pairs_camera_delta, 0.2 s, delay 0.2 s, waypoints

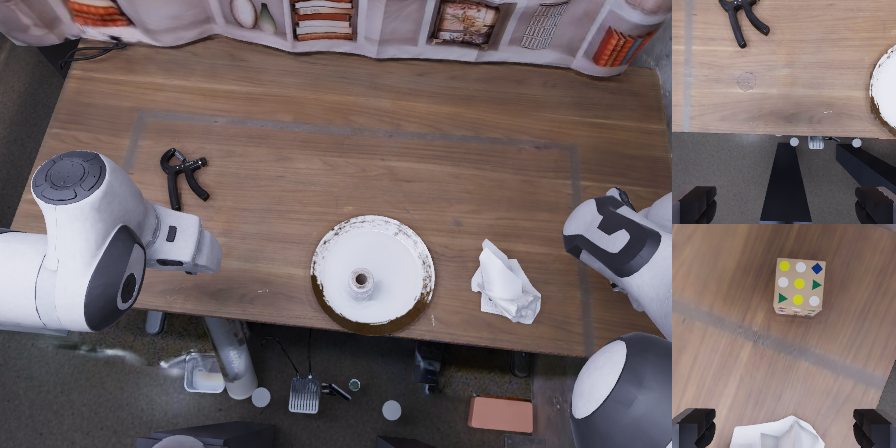R 499 69 901, 0 35 94, 26 91 -33, 78. L -263 62 738, -1 39 92, 100 8 -2, 78. Camera 1020, 0 -35 -94

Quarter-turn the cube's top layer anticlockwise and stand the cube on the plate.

R: position x=+52 y=+0 z=+9 rotation rx=-0.1 ry=-0.3 rz=-1.4 grip=-1
